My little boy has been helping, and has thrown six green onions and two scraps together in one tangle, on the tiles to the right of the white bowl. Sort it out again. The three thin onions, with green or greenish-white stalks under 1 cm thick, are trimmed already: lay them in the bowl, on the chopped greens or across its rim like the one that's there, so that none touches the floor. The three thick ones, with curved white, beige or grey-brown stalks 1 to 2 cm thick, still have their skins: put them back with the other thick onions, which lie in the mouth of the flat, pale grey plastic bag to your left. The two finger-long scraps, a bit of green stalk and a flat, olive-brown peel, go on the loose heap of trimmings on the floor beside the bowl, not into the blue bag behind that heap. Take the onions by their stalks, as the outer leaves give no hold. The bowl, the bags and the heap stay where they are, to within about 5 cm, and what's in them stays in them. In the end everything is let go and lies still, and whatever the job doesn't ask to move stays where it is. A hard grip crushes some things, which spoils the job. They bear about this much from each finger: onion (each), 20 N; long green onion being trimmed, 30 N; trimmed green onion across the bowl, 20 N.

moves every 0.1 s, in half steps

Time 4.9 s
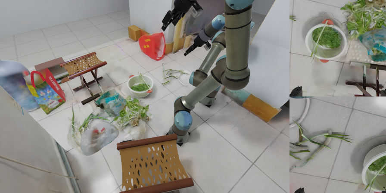C547 R579648502462587531435499424087 L526574442466588533431501427087

R496484489 L494514511498498499460
R491468478 L487530523500494497460
R483434457 L475562546499488494460
R477414445 L465580562500484493460
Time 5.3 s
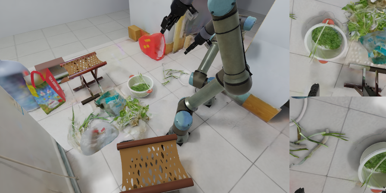C547 R577640497462587531435499424087 L523582447467589531435503424050

R473394434 L460600578499480492474
R471392435 L454608583497478490479
R474402448 L450616588497478490494
R479414461 L450616588497478490500
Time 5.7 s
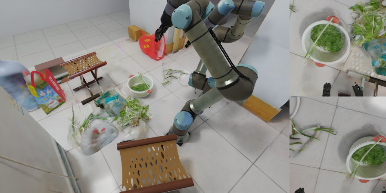C547 R572621486462587531436499424087 L515602462468591526446505416026

R483422472 L450614588499478489500
R485422473 L452614586499476489500
R485422476 L452614586497478490500
R486422479 L453616588497478490500
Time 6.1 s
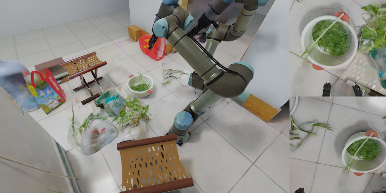C547 R569606482462587531435499424087 L506623478471593520460507409026

R483422482 L458616588497480490500
R483422482 L462618589499478489500
R484420491 L472620589497478490500
R487420497 L479622590497476490500
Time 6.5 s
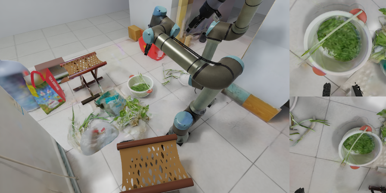C547 R567592479462587531435499424087 L499644495474596515474508404026

R491426521498504499500 L495624589497476490500
R495432536495506496500 L503626588499474489500
R503450558492512491500 L518626585497474488500
R507464566490516490500 L528624585497472488500
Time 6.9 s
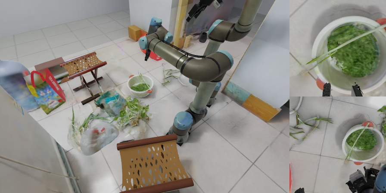C547 R566580487466589530432498427087 L500667511479597510491508401026

R512484577489518489500 L549620580497472488500
R513492578489516491500 L562618577498472486500
R514500581490514490500 L582610568498472486500
R514502581490514493500 L591606562497472488500
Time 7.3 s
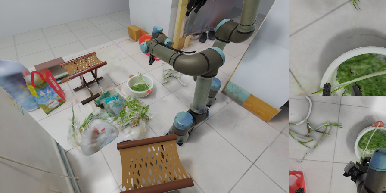C547 R569579502475593526424498435087 L512688525486599505510507401026

R514504581492514491500 L606596556497474488500
R515504579490514493500 L611594552497476488500
R513502578492514491500 L618590550499476489500
R514502581490514493500 L618590547497476490500
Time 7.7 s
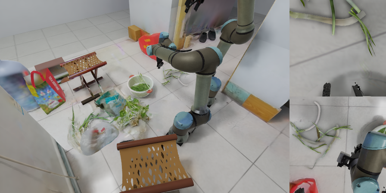C547 R572579516482596523419499442087 L533705534493600502526504403026

R514502581492514491500 L618588547497478490500
R515504582490514493500 L616588549497480490500
R512504570492512494500 L605584547499482492500
R510504556494510495500 L591582542500484493500
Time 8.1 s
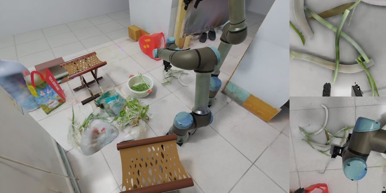C547 R575580530488598519414499449087 L553721543499600500538501408026

R503502530498504496500 L561564529501490496500
R501500511 L538550519
L515526507
L508514503
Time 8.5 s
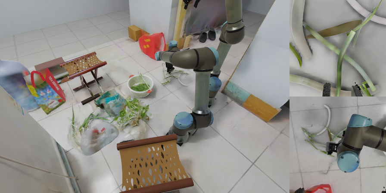C547 R575580533490598518414500450087 L559729546500600500541500409026

hold
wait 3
L502518501
L502536501
L502560501
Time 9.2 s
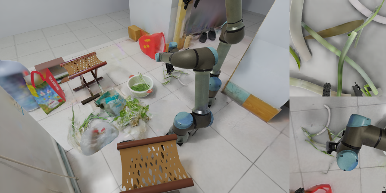C547 R575580533490598518414500450087 L560733546500600501541501409026

L503570500
L503564500
L501550498
L500534500
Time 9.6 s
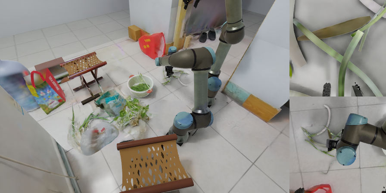C547 R575580533490598518414500450087 L560743546500600501541500409026

L498528499
L498516499
L500508497
L500502497498500499483
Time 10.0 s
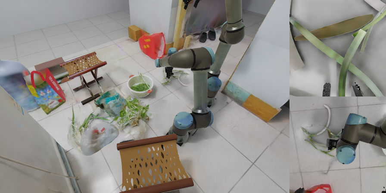C547 R575580533490598518414500450087 L560746546500600500541500409026

L500502497498500499483
L500500500500500500484
hold
L497482500
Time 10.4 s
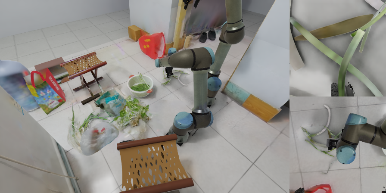C547 R575580533490598518414500450087 L560746546500600500541500409010

L500464497
L500430500
L500408503
L500412503
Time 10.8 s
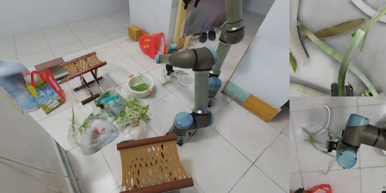C547 R575580533490598518414500450087 L560734546500600500541500409010

L500428503
L499462502
L499480502
hold
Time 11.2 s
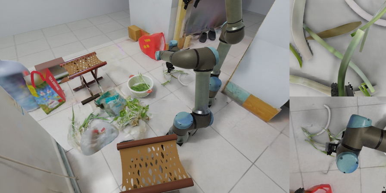C547 R575580533490598518414500450087 L560728546500600500541500409010

hold
hold
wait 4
L486488492497506498500
L471474483496510495500
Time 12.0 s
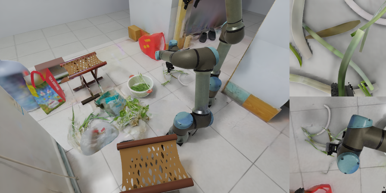C547 R575580533490598518414500450087 L559726545501600499539499408010

L441446465494520491500
L421430452495526486500
L398418439492532484500
L390416436492534481500
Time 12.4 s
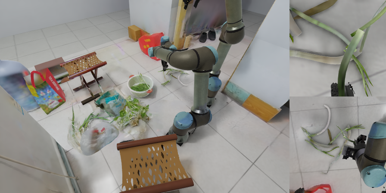C547 R575580533490598518414500450087 L543714536509599494523492403010

L381424432492536481500
L376432428492536481500
L372448424492538481500
L370458423490538480500
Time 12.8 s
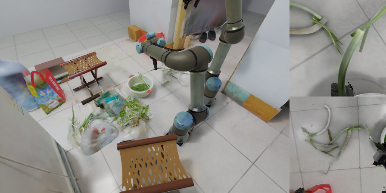C547 R575580533490598518414500450087 L521702523519597485498486401010

L367476421490538480500
L365490420490536480500
L364502418490536480500
L362506420491536483500
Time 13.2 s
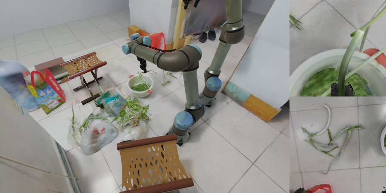C547 R575580533490598518414500450087 L496699508527593474473482406010

L385532433491530486500
L410556446494524488500
L452596471496512492500
L477620485498506496500
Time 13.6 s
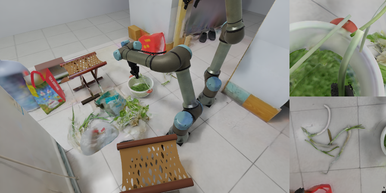C547 R575580533490598518414500450087 L481711499529590468459481411010

L497622498
L498608499
L500582500
L501566498
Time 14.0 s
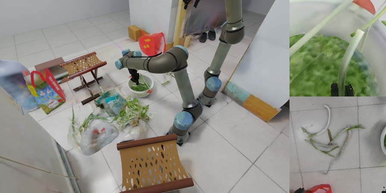C547 R575580533490598518414500450087 L480729499529590468459481411010

L501546498
L501538498
L501522498
L501512498
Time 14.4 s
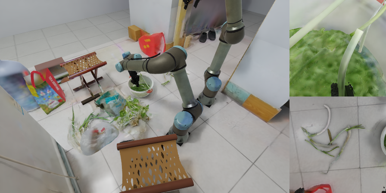C547 R575580533490598518414500450087 L480734499529590468459481411010

L501506498
L501504498
hold
hold
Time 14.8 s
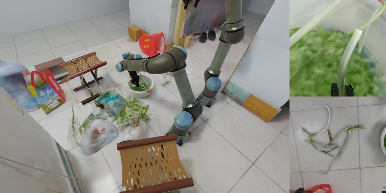C547 R575580533490598518414500450087 L481734499529590467459481411010

hold
L500500500500500500517
L500500500500500500517
L500500500500500500516
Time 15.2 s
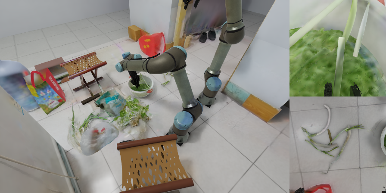C547 R575580533490598518414500450087 L481734499529590467459481411025

hold
L494480508
L487462513
L483448519502504501500
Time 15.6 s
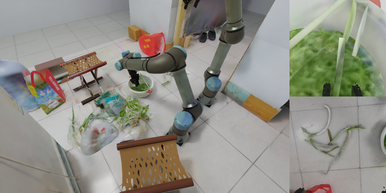C547 R575580533490598518414500450087 L479730500529590467459481411026

L487448517503508500500
L493430522510526497500
L498408529515540497500
L536406542522558497500
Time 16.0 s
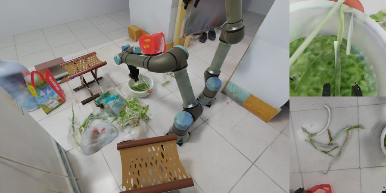C547 R575580533490598518414500450087 L479718504525591468443487419026

L570418553524562498500
L614450562525562497500
L633472564522558497500
L647492562521554496500
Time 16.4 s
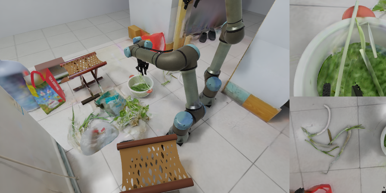C547 R575580533490598518414500450087 L499709515515595474416499446026

L648498560520552497500
L646506559521552496500
L648510560521554496500
L646520559521558496500
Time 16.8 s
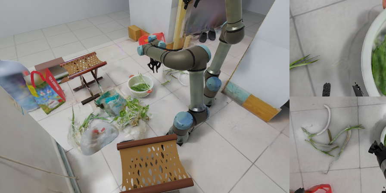C547 R575580533490598518414500450087 L526711526510598482403506477026

L646528559522560497500
L641542555524560495500
L639548556524558495500
L625556550518552496500
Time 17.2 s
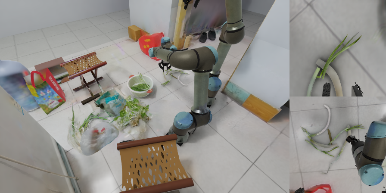C547 R575580533490598518414500450087 L551719536508599493402509516026

L613562546517546498500
L576556533510526497500
L549548522504512498500
L518526509
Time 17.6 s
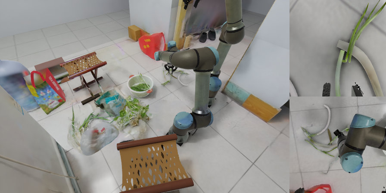C547 R575580533490598518414500450087 L565729542509600496406509532026

L508508506
L500496503
L500496503
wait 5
L502516501
L504534501
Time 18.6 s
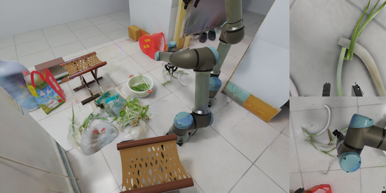C547 R575580533490598518414500450087 L565731543508600497406509532026

L507558500
L507570498500498500500
L505564496
L505552496
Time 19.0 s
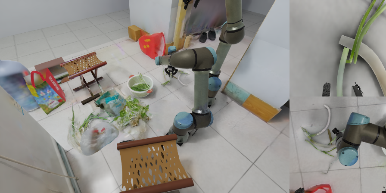C547 R575580533490598518414500450087 L566741543508600497405509531026

L505536496
L502530497
L501518496
L501512498
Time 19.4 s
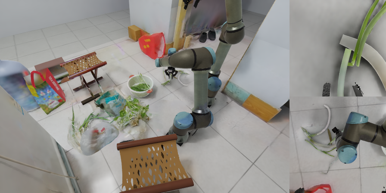C547 R575580533490598518414500450087 L567745542508600497405509531026

L501506498500500500481
L501504498500500500481
L500502497500500500483
hold
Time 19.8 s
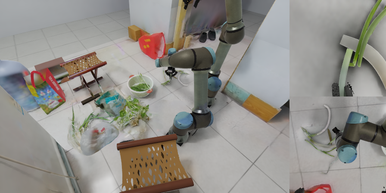C547 R575580533490598518414500450087 L567746542508600497405509531008

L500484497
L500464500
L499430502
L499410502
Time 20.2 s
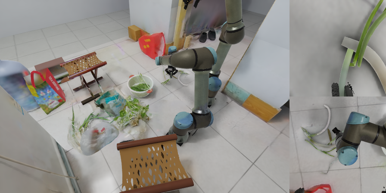C547 R575580533490598518414500450087 L567738542508600497405509531008

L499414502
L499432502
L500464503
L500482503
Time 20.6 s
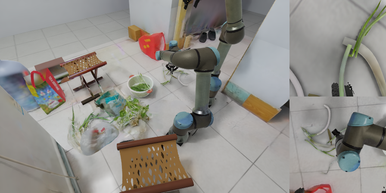C547 R575580533490598518414500450087 L567728542508600497405509531008

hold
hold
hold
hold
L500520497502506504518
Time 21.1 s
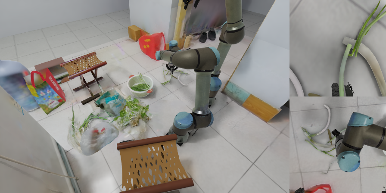C547 R575580533490598518414500450087 L567727542508600498406508532008

L499540494503510510518
L499568492503514512517
L500580493503514512500
L500576493502508507500
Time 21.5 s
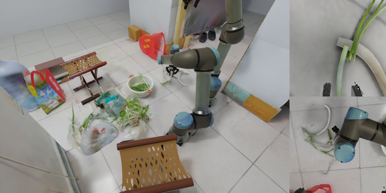C547 R575580533490598518414500450087 L567738541501600500408501539026

L501562496
L500544497
L500534497
L500520497
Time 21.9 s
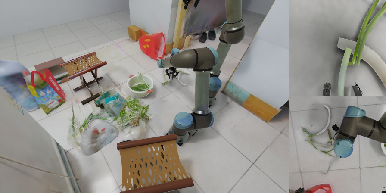C547 R575580533490598518414500450087 L567746541500600500408500539026

L500512497
L500506497499500502482
L498504499499500502482
L500504497499500502482
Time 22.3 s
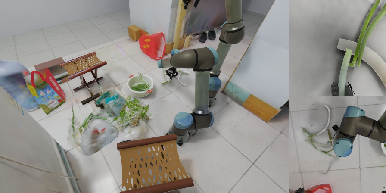C547 R575580533490598518414500450087 L567746541500600500408500539008

hold
L500484500
L500466500
L499430502
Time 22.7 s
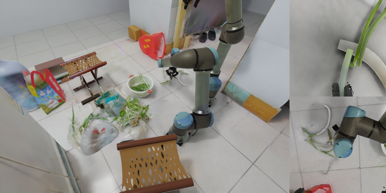C547 R575580533490598518414500450087 L567743541500600499408500539007

L499408502
L499410502
L499430502
L499462502
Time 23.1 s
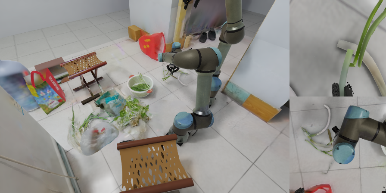C547 R575580533490598518414500450087 L567729541500600499408500539007

L499482502
L499494502
L499496502
L499496502
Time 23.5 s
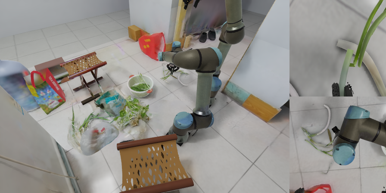C547 R575580533490598518414500450087 L567728541500600500408500539007

hold
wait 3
L495480496
L488460493497496500500
L469420484494492501500
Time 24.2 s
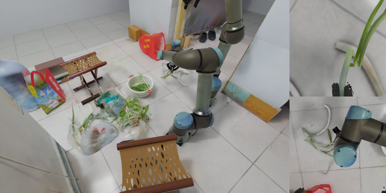C547 R575580533490598518414500450087 L565723540500600499408500538007

L459398478492488501500
L434382465490486503500
L417384457488484503500
L393404443488484503500
